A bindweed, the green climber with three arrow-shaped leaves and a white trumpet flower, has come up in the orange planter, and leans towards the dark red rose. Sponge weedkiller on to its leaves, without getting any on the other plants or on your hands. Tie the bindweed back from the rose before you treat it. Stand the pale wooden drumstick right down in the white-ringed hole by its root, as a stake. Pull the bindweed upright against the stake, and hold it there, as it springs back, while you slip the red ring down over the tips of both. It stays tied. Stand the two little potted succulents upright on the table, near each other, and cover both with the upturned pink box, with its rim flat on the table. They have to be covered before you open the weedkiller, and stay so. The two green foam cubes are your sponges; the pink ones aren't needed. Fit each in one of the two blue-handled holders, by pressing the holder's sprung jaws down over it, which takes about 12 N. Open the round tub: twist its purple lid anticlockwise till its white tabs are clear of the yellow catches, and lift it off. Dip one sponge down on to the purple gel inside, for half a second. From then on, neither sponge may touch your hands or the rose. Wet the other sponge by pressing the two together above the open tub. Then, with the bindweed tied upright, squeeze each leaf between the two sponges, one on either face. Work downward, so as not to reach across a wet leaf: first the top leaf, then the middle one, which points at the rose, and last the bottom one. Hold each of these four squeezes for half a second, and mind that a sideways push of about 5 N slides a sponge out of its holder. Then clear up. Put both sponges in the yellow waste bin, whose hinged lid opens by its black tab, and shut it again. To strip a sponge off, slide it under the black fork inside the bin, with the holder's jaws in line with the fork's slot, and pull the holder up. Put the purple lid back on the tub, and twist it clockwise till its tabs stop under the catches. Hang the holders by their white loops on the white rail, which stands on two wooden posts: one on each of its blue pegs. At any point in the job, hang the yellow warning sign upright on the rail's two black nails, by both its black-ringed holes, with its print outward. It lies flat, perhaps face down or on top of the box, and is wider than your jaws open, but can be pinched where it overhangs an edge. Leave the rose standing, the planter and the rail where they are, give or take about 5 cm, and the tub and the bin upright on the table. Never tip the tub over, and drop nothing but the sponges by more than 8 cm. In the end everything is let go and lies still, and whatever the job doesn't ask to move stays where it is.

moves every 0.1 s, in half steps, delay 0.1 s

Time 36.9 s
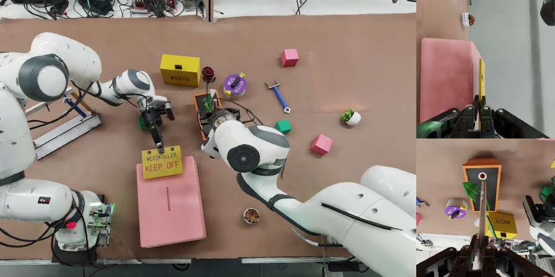C570 R507693347485571569403502478012e601608232 L455728317532504405500400496004e387626335

R503518497 L452444493535488508496
R501518502 L438454491538484508496
R500516503 L430460490539484509496
R498514504 L438474491535486508496
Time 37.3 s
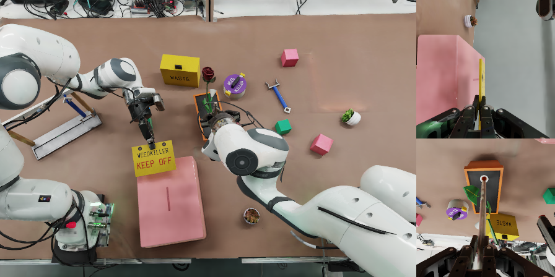C570 R507696347487571569402503478012e600609231 L448717318536520409504402480004e384609322

R498514504 L428474495536486509496
R495514504 L421474495537486511496
R495514504 L421478498537486511496
R494514502 L409478500539488512496
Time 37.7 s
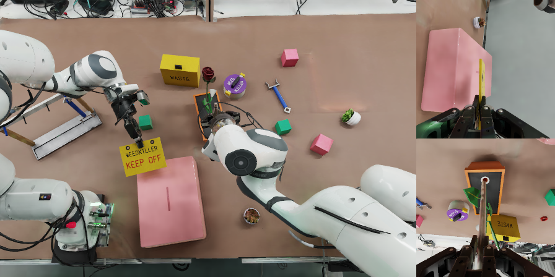C570 R508698347488571569402504479012e599609231 L439712318541535416509407465004e381597306

R496514501 L402480501540490514496
R496512501 L395484501541490515496
R496508501 L390486502541492518496
R494506502 L387488505541492518496
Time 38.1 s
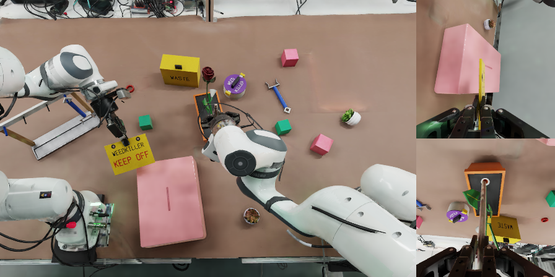C570 R508700347488571569402504479012e598610231 L427708319545550426515414451004e379590287

R494502502 L386490506539492519496
R494502502 L411496506531496516496
R493502501 L411496506530496517496
R493502501 L407498510531496519496
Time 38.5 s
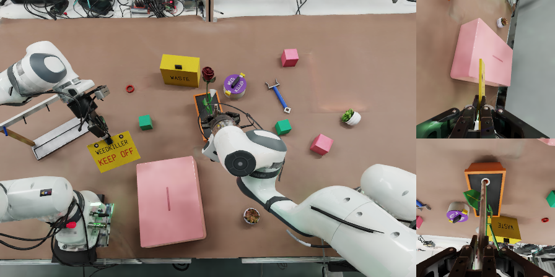C570 R508700347488571570402504479012e598610231 L414705319546563437523424439004e379588269

R493502501 L394498513534494519496
R493500501 L409498513527494517496
R493500501 L406496512530494517496
R496500501 L401498515529494520496
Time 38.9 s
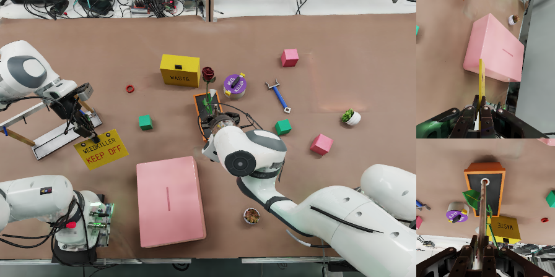C570 R508700347487571570402504479012e598610231 L402704320544573448529433431004e380588257

L390498518533494522496
L409496515527494520496
L407496517529494520496
L402498519531494521496
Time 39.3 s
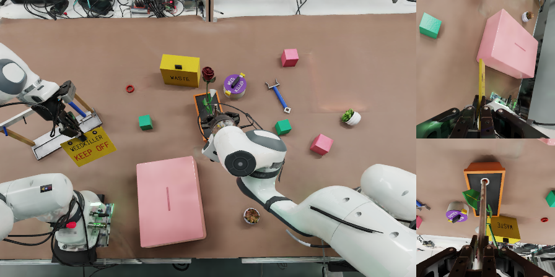C570 R507700347487571570402504478012e597610231 L391703322542581459535444425004e382590247

L389498522533494524496
L410498517525494521496
R500502500 L409496518526494522496
R500504500 L403498523529492523496
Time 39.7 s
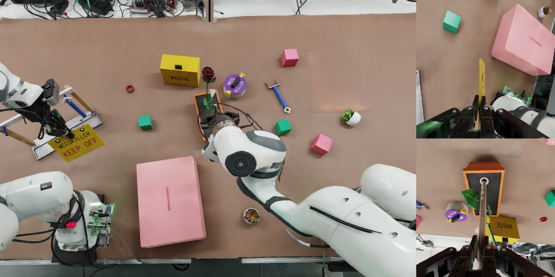C570 R507700347487570570403503478012e597610231 L380703325538588472542457420004e384593240

R500504500 L395498527532492526496
R499506498 L388500531534490529496
R499506498 L385500533535490530496
R499506498 L398498530531490529496
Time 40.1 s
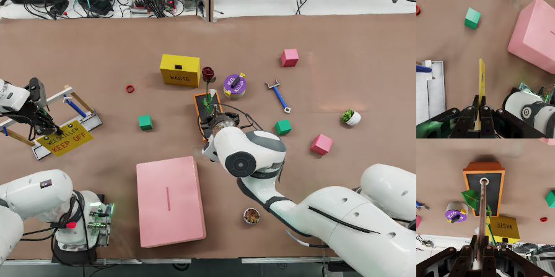C570 R507701347487570570403504478012e597611231 L368704329531594487549472417004e388595234

R500506500 L405500532531490529496
R500506500 L413500533531490529496
R500506500 L419502533529492528496
R499504498 L435498522522494523496
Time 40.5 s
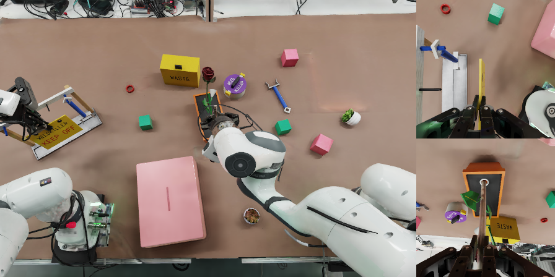C570 R507702347487570570403504478012e596611231 L357705334523597504556490417004e391598230

R499504498 L444498520512498518496
L451498520507498515496
R499504498 L454498523505500512496
L454500523502500512496
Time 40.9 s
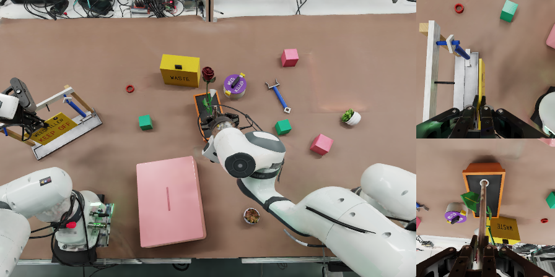C570 R507703347487570570403504478012e596611231 L353706337518598511558499418004e392599229

L457504523500500510496
L455506524498500510496
R499502498 L455510524496502508496
L456510526496502508496
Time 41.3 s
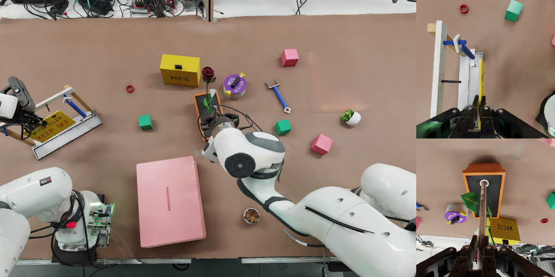C570 R507703347487570570403504478012e596612231 L351706339516598514558502419004e392598230

L459506523496502508496
L463502521496502508496
L464498519495502507496
L466496518495502507496
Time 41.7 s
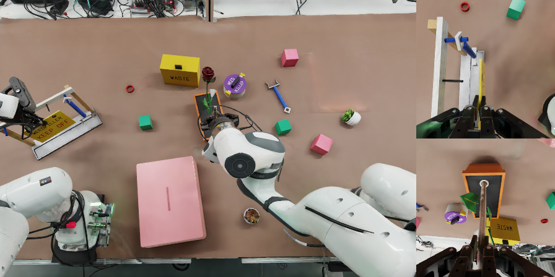C570 R507703347487570570403504478012e596612231 L350708339516598514558502419004e391597232

L466494518496502508496
L466494518496502508496
L466494518496502508496
L466494518496502508496
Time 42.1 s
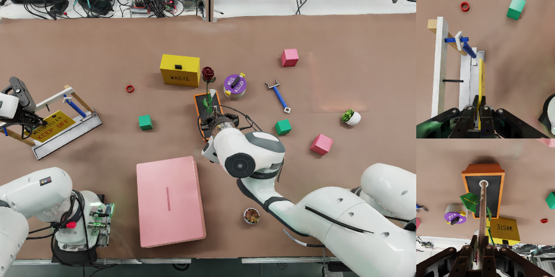C570 R507703347487570570402503478012e596612231 L350708340516598514558502419004e391597232

L466494518496502508496
L467494517496502508496
L470498514497500505496
L479502509
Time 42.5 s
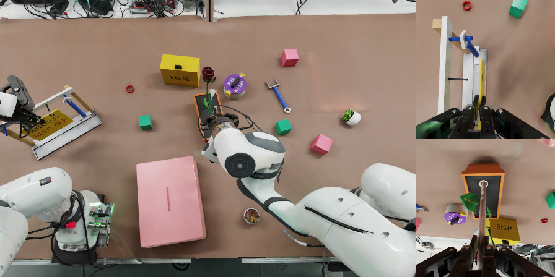C570 R507703347487570570402503478012e596612231 L348707341514598514558504418004e390597233

L485506504
L488506502
L490504500
L490502500
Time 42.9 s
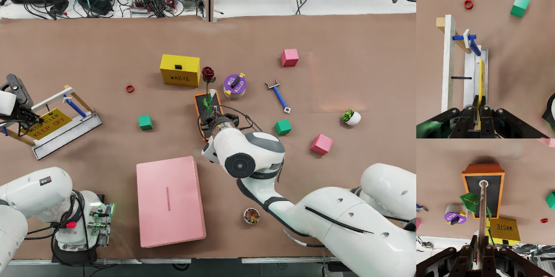C570 R507703347487570570402503478012e596612231 L347707341514598514558503419004e390596235

L491502502
L493502501
L494502502
L493502501
L493502501
L493502501
L493504501
L494504502
L496502501
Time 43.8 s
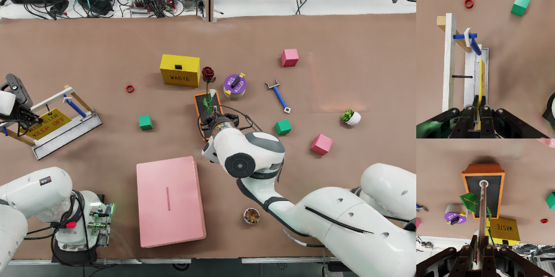C570 R507703347487570570402503478012e596612231 L346707342513598513558503419004e390595235

L496502501
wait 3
R500506500
R500512500
R500514500
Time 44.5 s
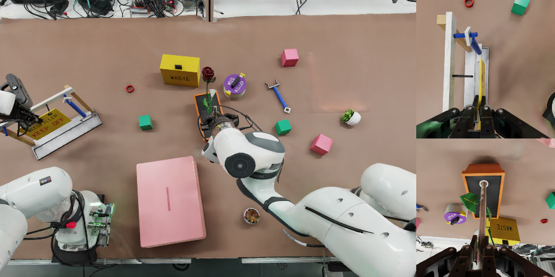C570 R507703347487570570403503478012e596612231 L346707342513598513558503419004e390595236

R501520502
R501524502
R501522502
R501522502
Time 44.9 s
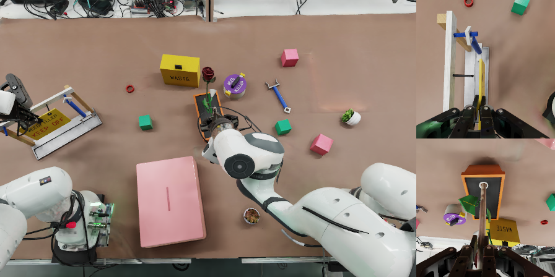C570 R507705347486570570403504477012e595613231 L346707342513598512558503419004e389595236

R501522502
R501520502
R500522500
R500522500
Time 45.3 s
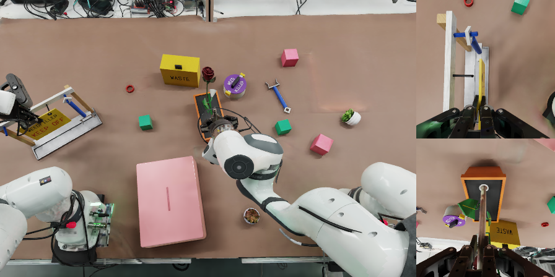C570 R507708347487570570403504477012e593614231 L346707342513598512558503418004e389595236

R503522500
R503522500
R503522500
R503522500
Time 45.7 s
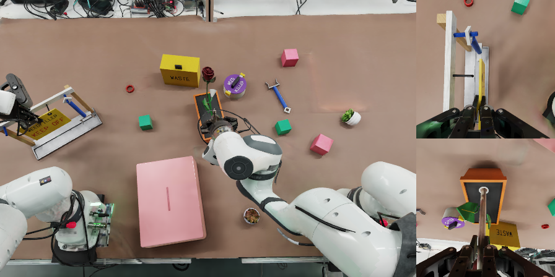C570 R507711347486570570403505476012e592615231 L346707342513598512558503418004e389595236

R503522500
R503524500
R503522500
R503522500
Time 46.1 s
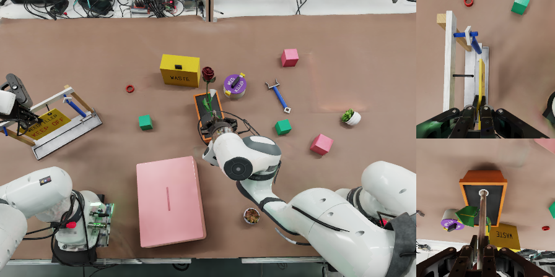C570 R507713347486570570403505476012e591616231 L346707342513598512558503418004e389595236

R502522499
R502522499
R502522499
R502522499
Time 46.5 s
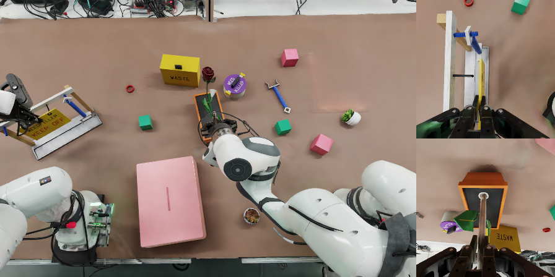C570 R507716347486570570403505476012e589617231 L346707342513598512558503418004e389595236

R502524499
R503530500497506503490
R503536500497506503490
R503538497497506503490
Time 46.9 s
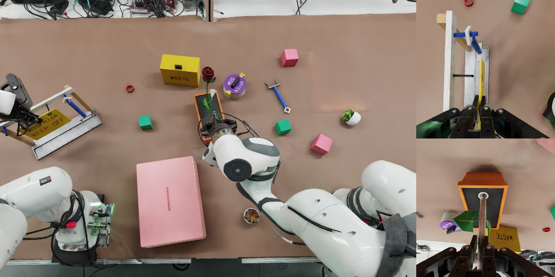C570 R507716348486570570403505476012e589618231 L346707342513598512558503418004e389595236

R500500500500500500490
hold
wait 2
R500500500500500500520 L498502504
R500500500500500500520 L495504509
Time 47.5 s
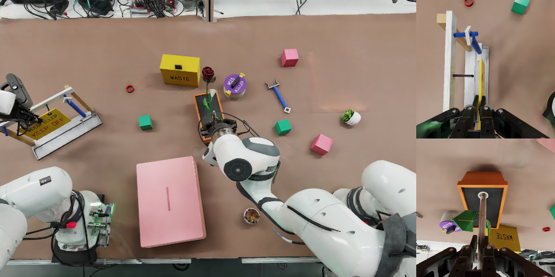C570 R507716348486570570403504476012e589618231 L346707342513598512558503418004e389595236

R500500500500500500520 L493508514499502498496
R500500500500500500511 L493508511
L495508509
L496506508
